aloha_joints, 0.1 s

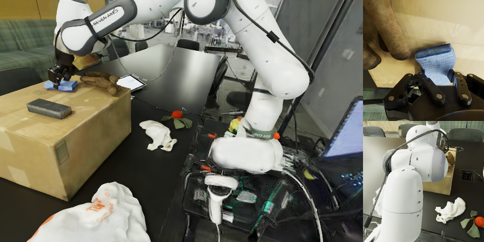R joints 5 47 3 -77 -3 145 -1, 823 105 287, 35 6 -93, -15 99 0, 52. Camera 162 653 629, 18 -83 -53, -95 -29 14
[0.090, 0.819, 0.045, -1.340, -0.044, 2.526, -0.011, 0.59]

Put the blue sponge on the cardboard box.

[0.098, 0.837, 0.037, -1.335, -0.049, 2.558, -0.002, 0.14]
